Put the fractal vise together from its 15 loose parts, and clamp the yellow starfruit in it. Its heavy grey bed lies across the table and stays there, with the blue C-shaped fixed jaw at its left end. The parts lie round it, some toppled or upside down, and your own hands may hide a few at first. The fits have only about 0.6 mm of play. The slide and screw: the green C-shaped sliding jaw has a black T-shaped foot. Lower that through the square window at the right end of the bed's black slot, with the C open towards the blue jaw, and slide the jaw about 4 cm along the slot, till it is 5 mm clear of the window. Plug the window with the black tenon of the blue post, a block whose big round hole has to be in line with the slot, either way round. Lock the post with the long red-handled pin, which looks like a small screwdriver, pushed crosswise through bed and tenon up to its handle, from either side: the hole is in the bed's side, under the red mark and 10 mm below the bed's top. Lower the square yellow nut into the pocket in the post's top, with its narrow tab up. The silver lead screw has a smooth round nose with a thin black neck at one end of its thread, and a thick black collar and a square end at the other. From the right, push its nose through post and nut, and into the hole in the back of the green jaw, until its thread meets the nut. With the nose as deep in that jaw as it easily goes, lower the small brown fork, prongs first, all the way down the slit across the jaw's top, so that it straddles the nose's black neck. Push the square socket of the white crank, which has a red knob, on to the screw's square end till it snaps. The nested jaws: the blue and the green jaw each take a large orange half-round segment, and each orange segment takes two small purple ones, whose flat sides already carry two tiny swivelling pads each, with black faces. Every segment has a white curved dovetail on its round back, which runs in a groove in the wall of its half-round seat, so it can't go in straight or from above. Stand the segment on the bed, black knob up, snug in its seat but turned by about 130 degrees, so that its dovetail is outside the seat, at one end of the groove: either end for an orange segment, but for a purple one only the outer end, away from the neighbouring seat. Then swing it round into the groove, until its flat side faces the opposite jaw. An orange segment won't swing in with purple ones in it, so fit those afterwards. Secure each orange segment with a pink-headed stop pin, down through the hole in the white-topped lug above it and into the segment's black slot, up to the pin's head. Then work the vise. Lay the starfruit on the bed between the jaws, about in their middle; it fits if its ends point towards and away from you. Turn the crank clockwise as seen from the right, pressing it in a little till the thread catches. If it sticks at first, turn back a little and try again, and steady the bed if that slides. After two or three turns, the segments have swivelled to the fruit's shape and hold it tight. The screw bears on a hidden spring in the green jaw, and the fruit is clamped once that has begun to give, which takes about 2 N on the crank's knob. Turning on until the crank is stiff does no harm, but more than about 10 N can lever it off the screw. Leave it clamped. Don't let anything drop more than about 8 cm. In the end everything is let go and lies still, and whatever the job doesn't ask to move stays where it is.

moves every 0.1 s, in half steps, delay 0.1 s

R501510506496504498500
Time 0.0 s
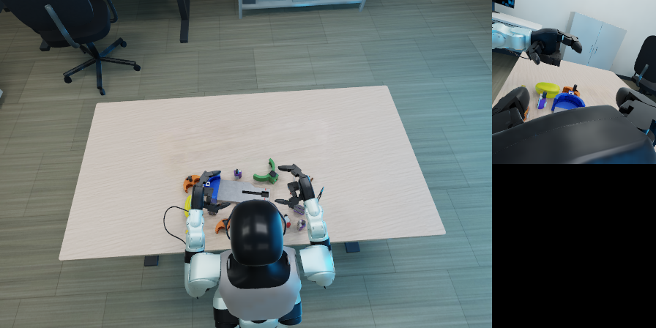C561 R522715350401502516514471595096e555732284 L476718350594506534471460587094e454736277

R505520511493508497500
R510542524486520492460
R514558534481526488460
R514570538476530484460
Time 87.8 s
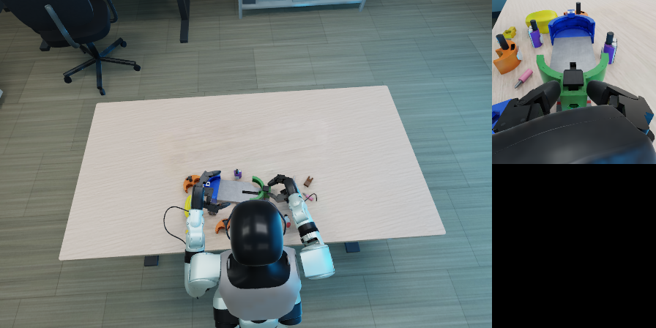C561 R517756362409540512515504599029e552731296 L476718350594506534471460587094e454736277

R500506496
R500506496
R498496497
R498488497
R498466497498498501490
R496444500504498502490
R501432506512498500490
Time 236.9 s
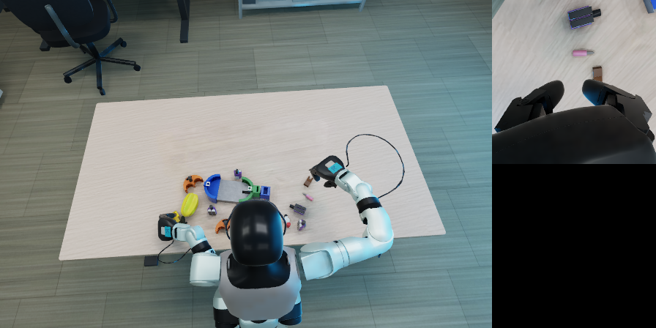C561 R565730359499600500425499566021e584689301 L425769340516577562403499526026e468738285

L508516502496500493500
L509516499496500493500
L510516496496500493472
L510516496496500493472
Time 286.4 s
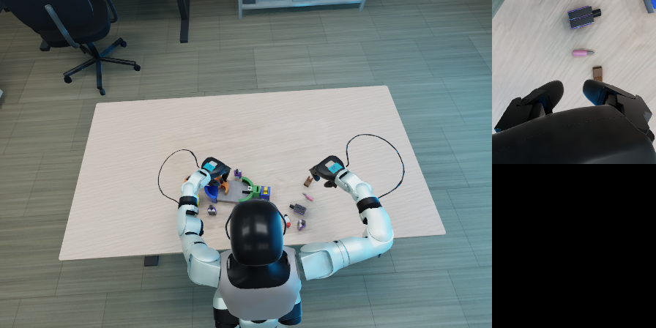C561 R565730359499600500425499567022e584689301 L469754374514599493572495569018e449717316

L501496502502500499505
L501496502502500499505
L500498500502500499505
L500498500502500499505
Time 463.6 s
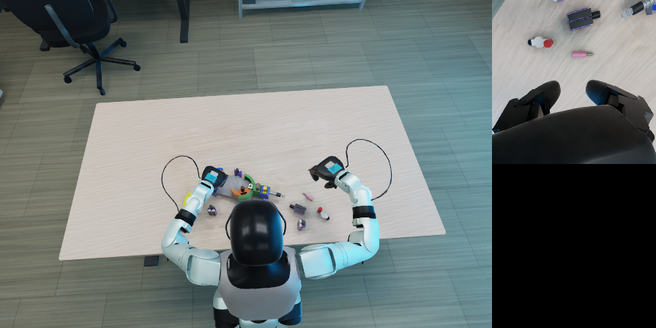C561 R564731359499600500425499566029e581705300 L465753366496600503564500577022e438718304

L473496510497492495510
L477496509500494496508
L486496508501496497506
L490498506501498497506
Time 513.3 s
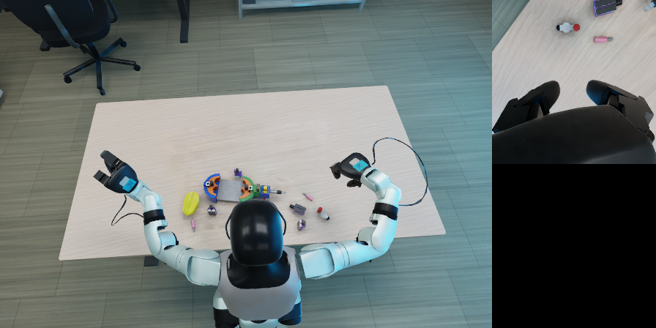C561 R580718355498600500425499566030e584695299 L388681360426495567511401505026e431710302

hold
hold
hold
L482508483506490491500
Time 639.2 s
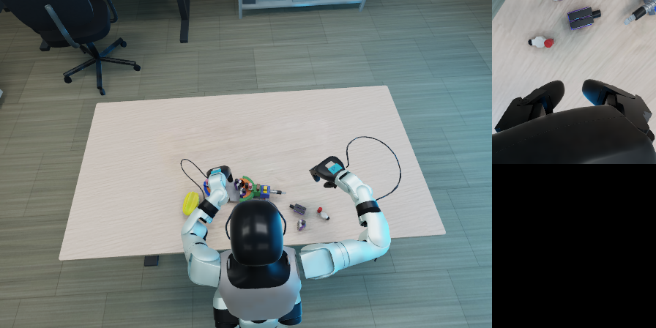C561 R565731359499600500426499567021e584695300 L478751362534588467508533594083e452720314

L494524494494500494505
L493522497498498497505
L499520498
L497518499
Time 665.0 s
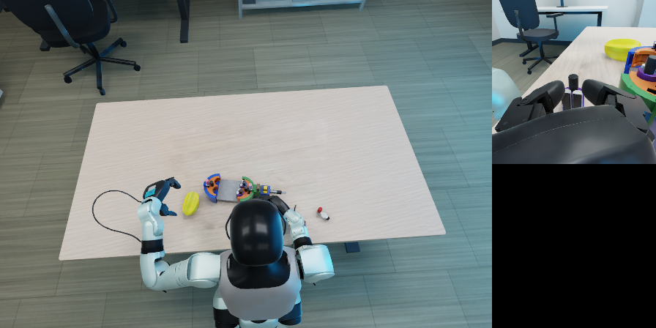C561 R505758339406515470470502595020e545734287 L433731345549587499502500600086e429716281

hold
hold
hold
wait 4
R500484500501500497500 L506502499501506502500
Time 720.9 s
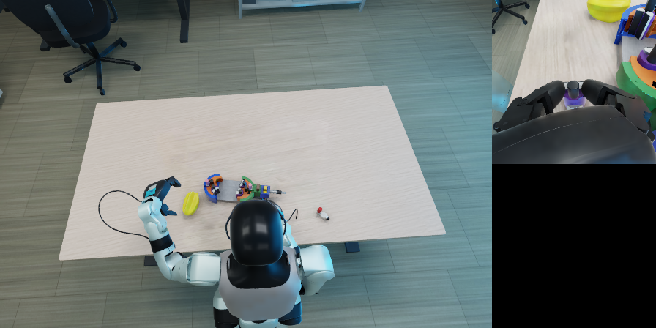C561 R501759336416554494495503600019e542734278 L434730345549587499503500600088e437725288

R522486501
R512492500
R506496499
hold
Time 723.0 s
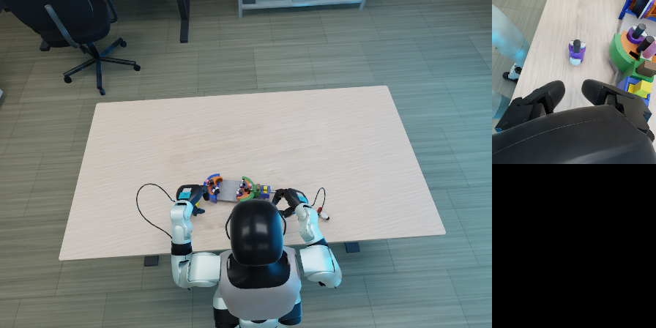C561 R524748341433573486475496597020e561730283 L458739343532595494530496595032e446732283

R564466519513486480500 L577528495507526519500
R564464519513484480500 L580528493507526519500
R565466521513486480500 L578528494507526519500
R568464522513486480500 L580528493507526519500
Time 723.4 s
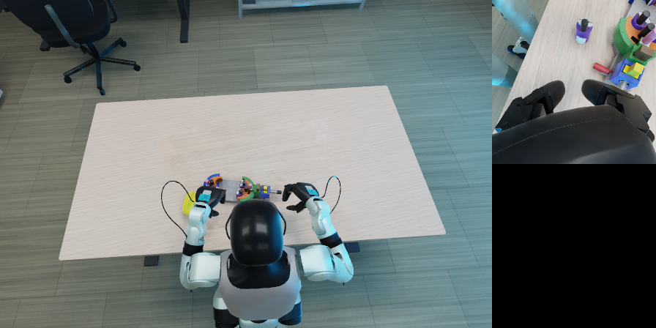C561 R534742343445582484464494593020e569725286 L471744342521598494544496590032e451734283

R573460523515486479500 L582528492507526519500
R568462522515488482500 L571524494508524516500
R568462522515488482500 L572524495508524516500
R569460523515486482500 L577524495508526516500
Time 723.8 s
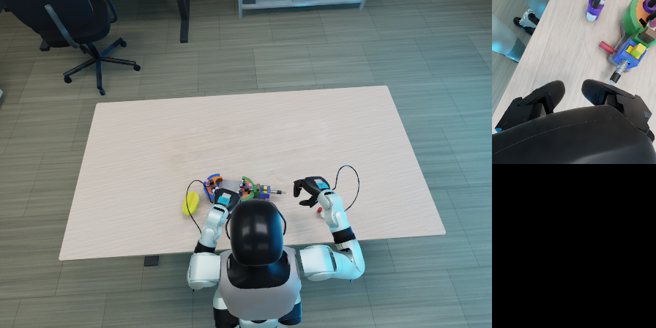C561 R545738345457589484453493588020e575719288 L483748340510599496556498583032e456736283

R569460523515488482500 L576522493507524515500
R571458524516486481500 L561518493506520513500
R577456523517486478500 L551514495505516511500
R568458522515488482500 L538508497505512509500
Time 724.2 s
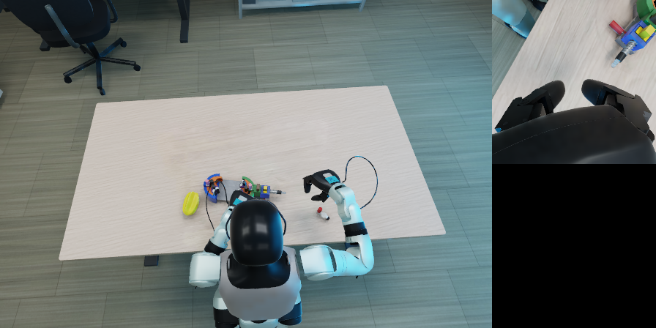C561 R555733348470594486443494582020e579713291 L494752340501600498566501575032e461737285

R568456522516488483500 L524504497503508505500
R570454522517486482500 L513500499
R568456519516488483500 L509496499
R560460517515490486500 L510496501
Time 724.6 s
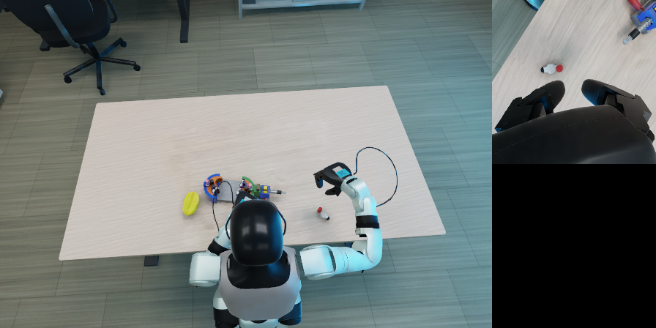C561 R566727351484598489434497575020e582706294 L497753339498600499568503573032e462737285

R550464516514492489500 L509496499
R544466515513494490500 L509496499
R540472511511496491500 L507496500
R537476510509498492500 L504496500
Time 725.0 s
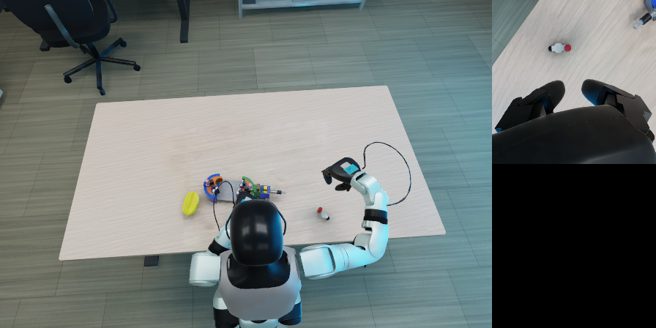C561 R573723353492599494428499570020e583702297 L497753339498600499569502572032e462737285

R530478510509500495500
R524478509507500496500 Le491498505
R524478509507500496500 Le490498506
R526476508510500496500
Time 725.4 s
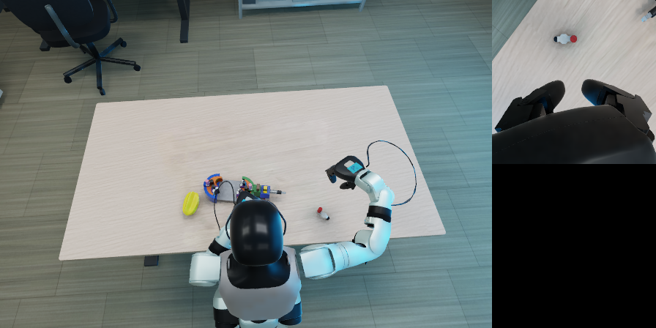C561 R576722353496600495426500567020e584700299 L498753339497600500569502572032e462737286

R526478508510500496500
R523480507508502497500
R516482507506502499500
R513484506506504499500
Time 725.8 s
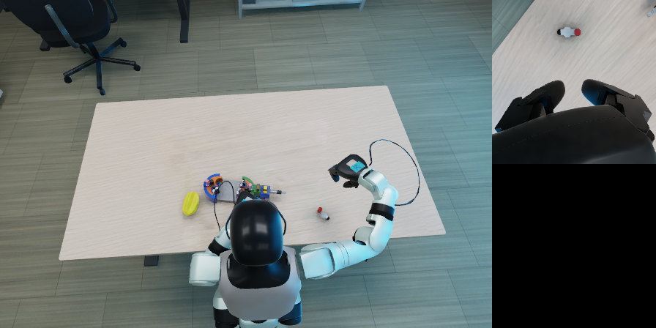C561 R579721354498600497424501565020e583698300 L498753339498600500569502572032e461737286

R510484505507504500500
R510482505507504500500
R509482506506504501500
R509480506506504501500
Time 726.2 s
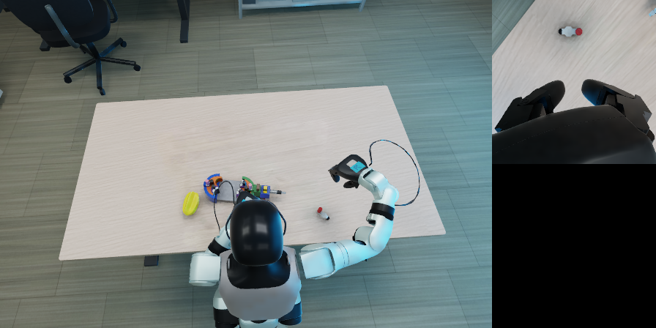C561 R579721354499600497424501565020e583698300 L498753339498600500569502572032e461737286

R508486505506504501500
R504490502
R501494502
hold
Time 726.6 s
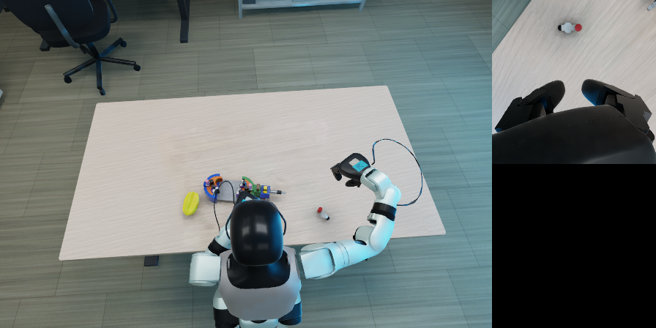C561 R580719355499600499425500567020e584697301 L498753339498600500569502572032e461737286

hold
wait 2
L500506500502496499500
L500512500502494499500
L500520500502492499500
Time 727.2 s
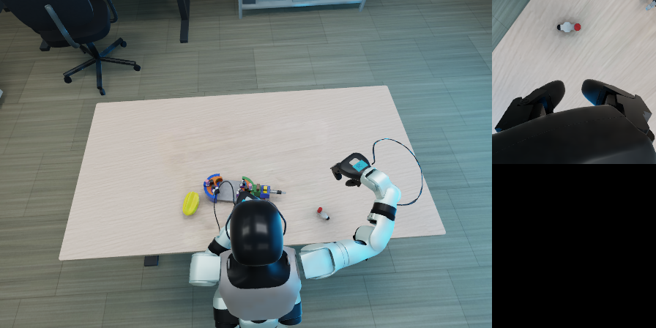C561 R580719355499600500425499567020e584697300 L498753339498600500569501573032e461737286

L500524500501492502500
L500522500501494502500
L500516500
L500516500
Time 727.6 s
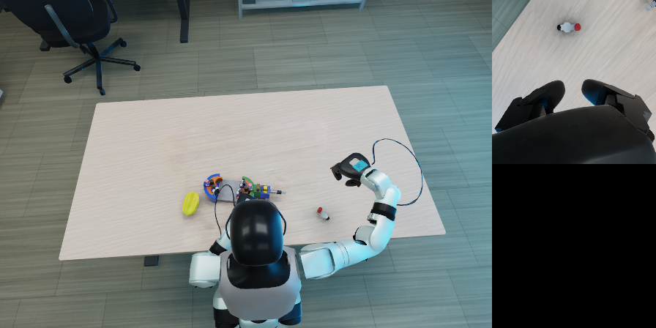C561 R580719355499600500425499567020e584697300 L498756339498600500566501575032e462737284

L500518500
L500518500
L500514500e489498502
L499510498e488498503
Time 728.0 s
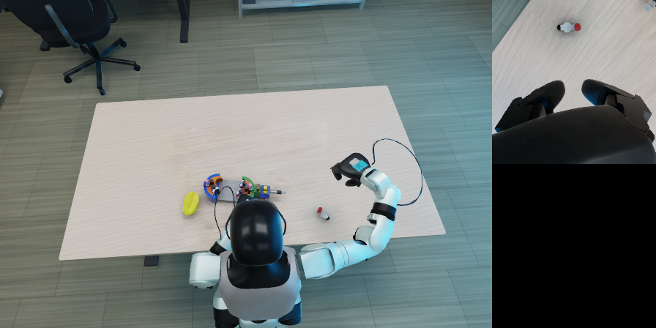C561 R580719355499600500425499567020e584697300 L498759339498600501566501576032e462737284

L501506497500498500470
L503504498501498497470
L503502501502500499481
L502502499500500500493
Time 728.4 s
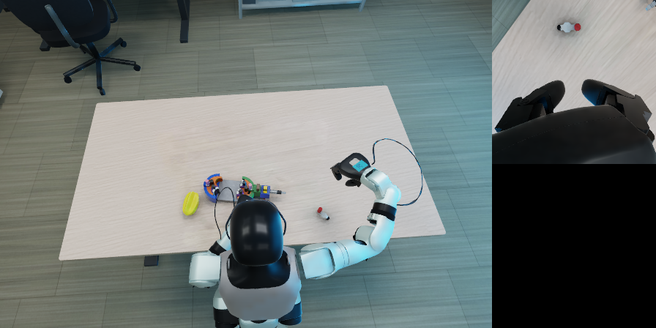C561 R580719355499600500425499567020e584697300 L497759339498600501565501576010e461737284

L502504499500500500493
L502504499500500500493
L499502498
L499502498
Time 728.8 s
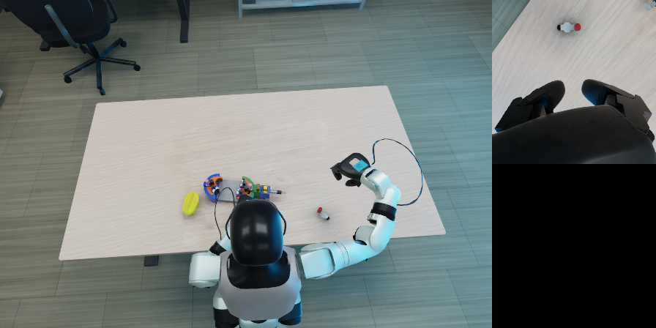C561 R580719355499600500425499567020e584697300 L498759339498600502565500576010e461737284

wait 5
L499496498
L499490498
L497460502
L495430508502498499493
L489402523505494497493
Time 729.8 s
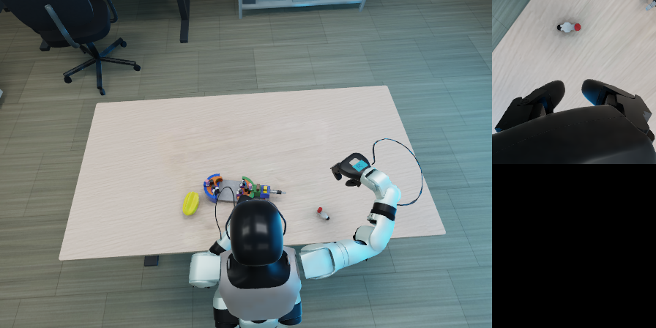C561 R580719355499600500425499567020e584697300 L497757339497600499565503576010e461737285

L480394529505490497493
L470400542502486496493
L459410551502482496493
L452434560502478496493
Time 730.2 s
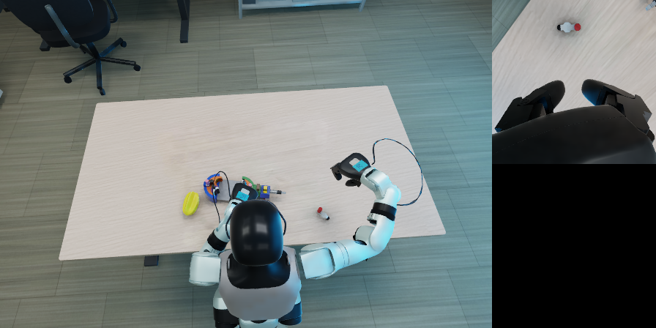C561 R580719355499600500425499567020e584697300 L493740344497600501560501580010e461735295

L448454560502476496493
L448470560501476497493
L446480564501476497493
L446488569502476496493
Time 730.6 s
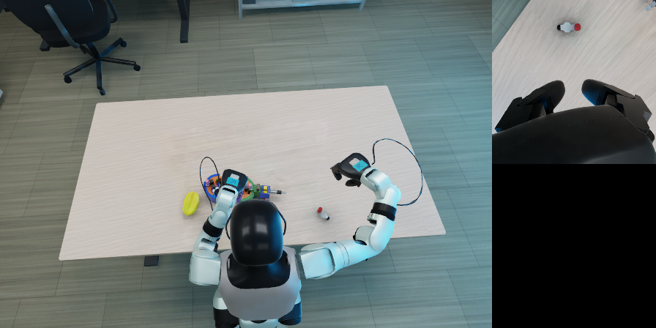C561 R580719355499600500425499567020e584697300 L485733354497600500550501587010e460731303

L452492563502480496493
L453500562504480495493
L453506562505480497493
L456508558505482497493
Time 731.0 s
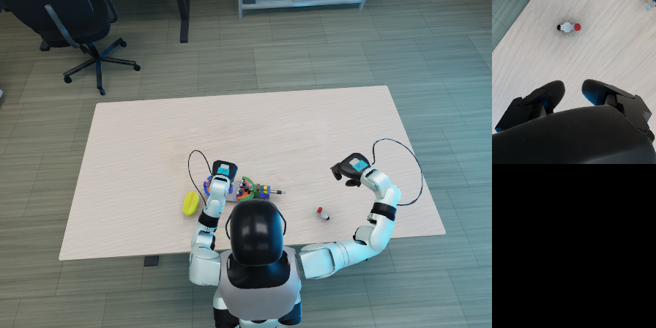C561 R580719355499600500425499567020e584697300 L477735363498600498539503592010e458728307

L465510550506484499493
L471512541508488497493
L477510535508490497493
L481504530508492497493
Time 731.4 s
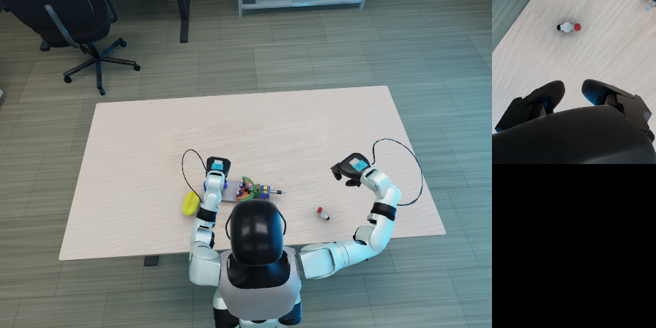C561 R580719355499600500425499567020e584697300 L471740370498600498531503595010e458727309

L485498528506494499493
L488494526508494497493
L492488521508496497493
L494490518508496497493
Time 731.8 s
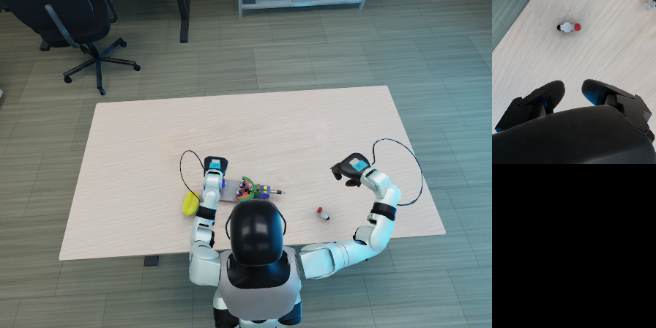C561 R580719355499600500425499567020e584697300 L469744372498600497528503596010e458727310

L496490517508498497493
L495492519509498499493
L496494517508498497493
L498490515508498497493
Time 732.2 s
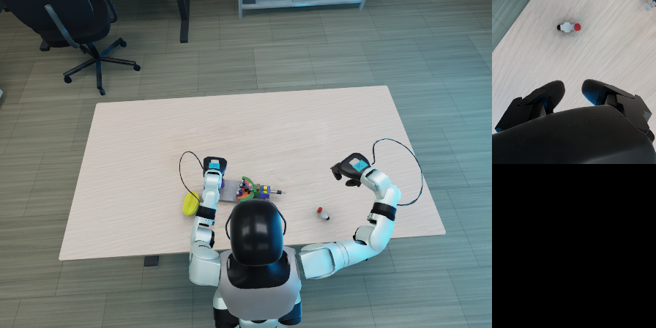C561 R580719355499600500425499567020e584697300 L468746373498600497527503596010e458727310

L500484514508498497493
L500482512506498499493
L500480512508498497493
L500480512508500497493
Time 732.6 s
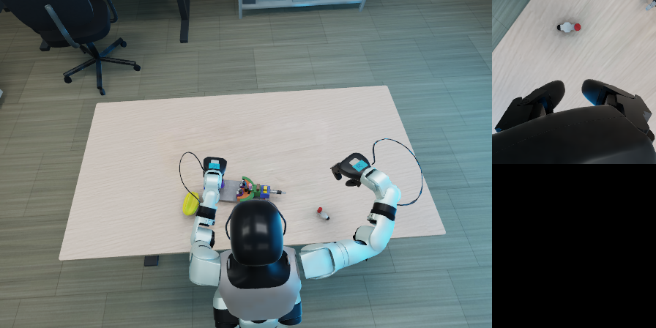C561 R580719355499600500425499567020e584697300 L468746374498600497526503596010e458727310

L500480512508500497493
L500482512507500500493
L500488507
L498494504
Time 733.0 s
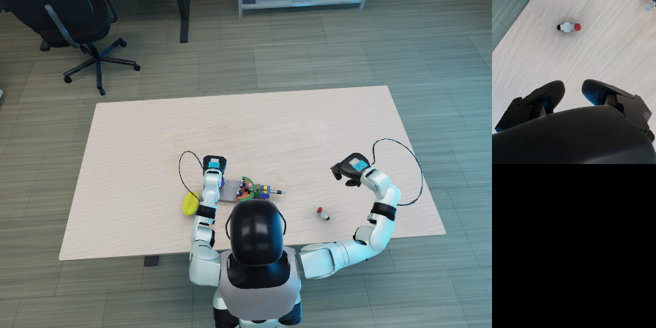C561 R580719355499600500425499567020e584697300 L468745375499600500526500596010e458726310

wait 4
L498504501498498497493
L498510501497498495493
L497516502496498493494
L498520501495498491494
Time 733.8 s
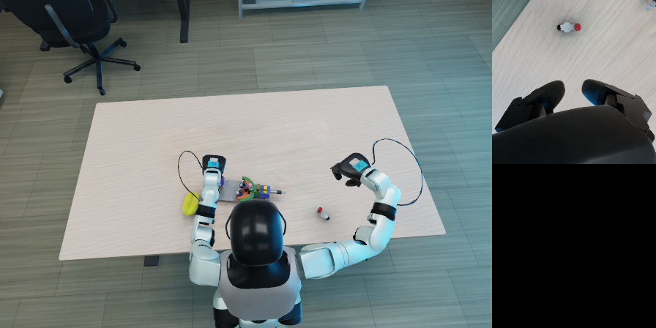C561 R580719355499600500425499567020e584697300 L467745375500600500525500597010e458726310

L500514500496498493494
L502514499
L504516500
L504516500
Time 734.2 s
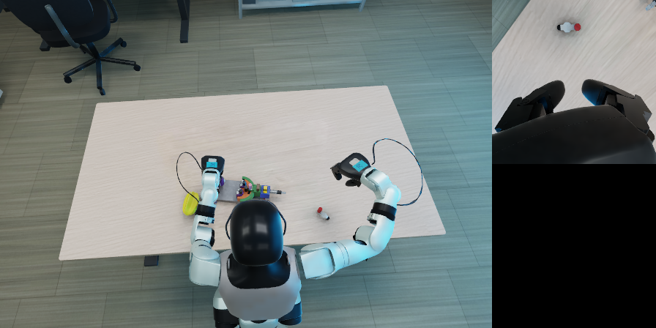C561 R580719355499600500425499567020e584697300 L467747376503600499524500597010e458726310

L503520498
L502522496
L502522496
L504522495
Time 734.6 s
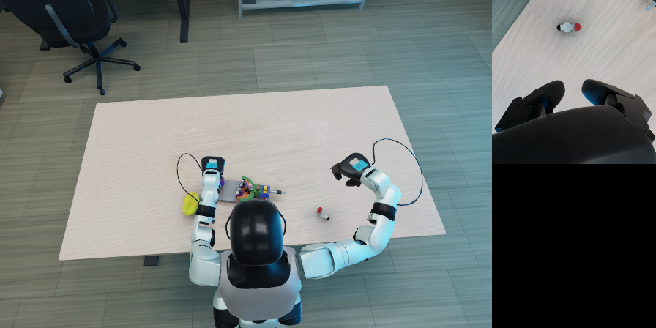C561 R580719355499600500425499567020e584697300 L467749376503600500524500597010e458726310

L504522495
L504520495
L504520495
L504522495
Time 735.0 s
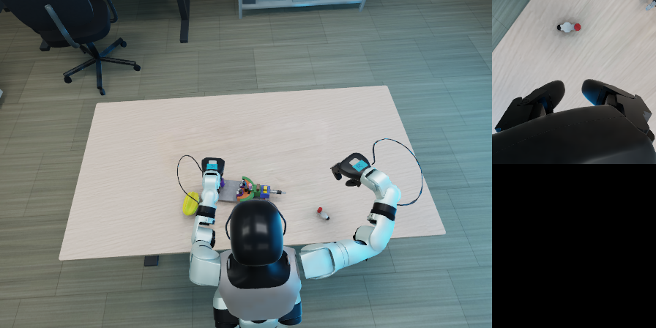C561 R580719355499600500425499567020e584697300 L467751376503600500524500597010e458727310

L504522495
L504518495
L506514494
L506510494
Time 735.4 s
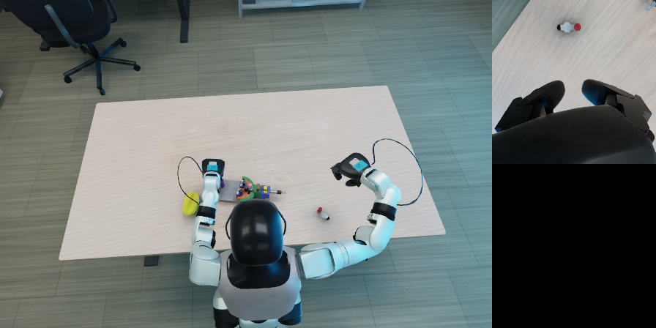C561 R580719355499600500425499567020e584697300 L467753376503600500524500597010e459727310

L504510495
L505508497
L505508497
L502506496
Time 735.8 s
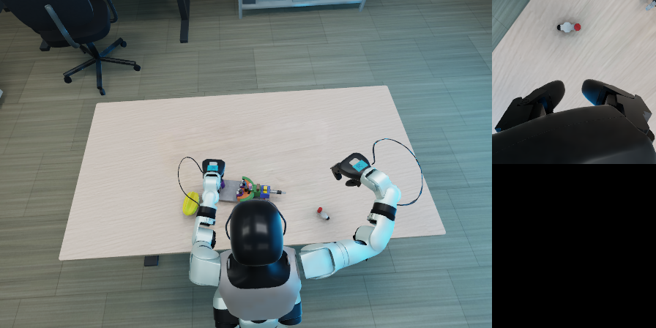C561 R580719355499600500425499567020e584697300 L467753376503600499524500597010e459727309

L502504496
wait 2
L502502499500500500520
L502502499500500500520
L500502500498500501514
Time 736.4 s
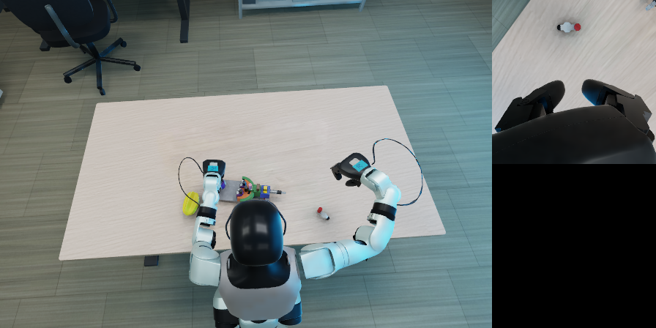C561 R580719355499600500425499567020e584697300 L467754375503600499524501597012e459727309

L498498501500500500510
L498498501500500500508
L498496501500500500506
L498496501500500500506
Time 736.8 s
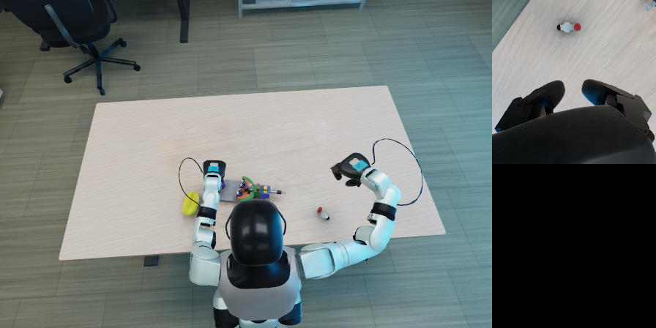C561 R580719355499600500425499567020e584697300 L468754375503600498525501597018e459728309

L498496501500500500505
L499496503502500499505
L499498503502500499505
L498500501500500500505
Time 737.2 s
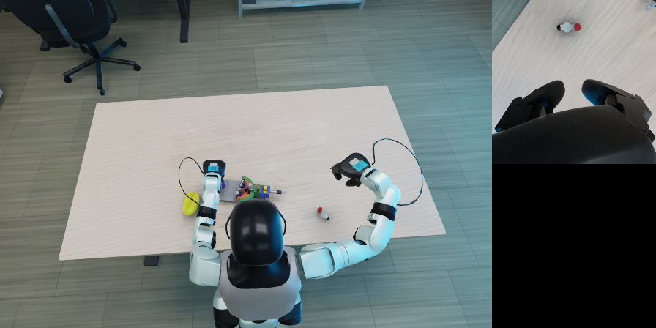C561 R580719355499600500425499567020e584697300 L467754375503600498525501597019e459727309

L498500501501500502505
L500500500500500500505
L500500500500500500505
L500502500500500500505
L500494500500500500505
L500488500500500500505
L499470498498500501505
L499456498499500503505
L504452491495498508540
L508458483490498514540
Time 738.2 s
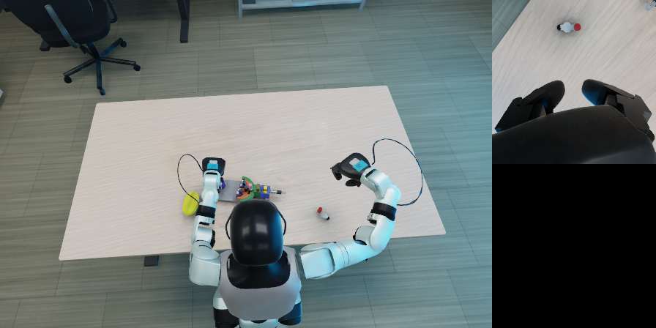C561 R580719355499600500425499567020e584697300 L467749375503600497525502597022e458727310

L514470473484498524540
L518480465480498529540
L521492461478498533540
L524498462478500533532
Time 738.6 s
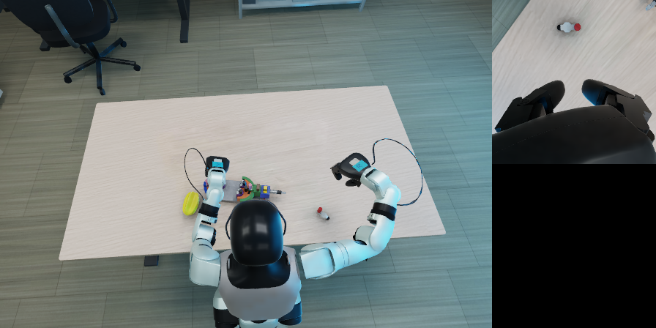C561 R580719355499600500425499567020e584697300 L470744371490599488524514596060e459726312

L522512463478500533522
L520522464478498533515
L517538471482498528510
L510544478487498520507
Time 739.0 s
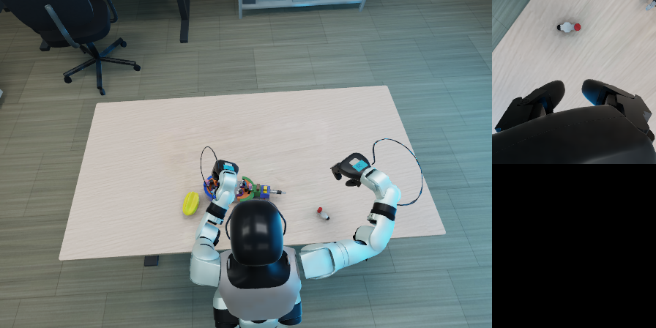C561 R580719355499600500425499567020e584697300 L474746365472593476521531593082e462725312

L505536485491498512506e497500499
L502532492495498508505e492496503
L504532495498498504505
L505530497
